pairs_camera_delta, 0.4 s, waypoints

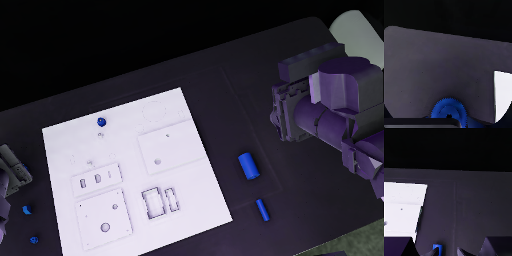R 168 -20 594, -31 -36 88, 92 -36 17, 28. L -431 115 752, -39 -31 87, 85 -48 21, 59. Camera 761, -1 -42 -91

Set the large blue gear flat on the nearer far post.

R: rotation rx=+0.1 ry=+0.0 rz=-0.1 | L: position x=-1 y=-3 z=+11 rotation rx=+0.1 ry=-0.2 rz=+0.1 grip=-1
